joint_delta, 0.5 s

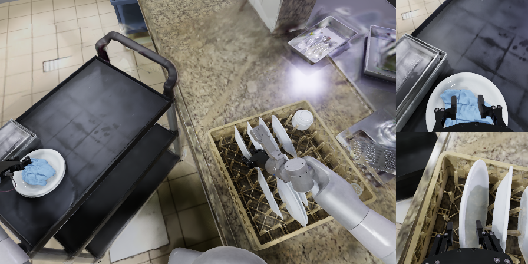R joints 85 48 -88 -105 94 45 -13, 507 -47 174, 48 48 -73, 74 -67 4, 36. L joints 17 62 -60 -64 -6 45 -65, 309 769 188, 72 15 -67, 21 -98 0, 34. Camera 92 61 1041, 48 10 -87, 21 -98 0

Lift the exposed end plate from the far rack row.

R495492497508495496502494 L500500500500500500500501
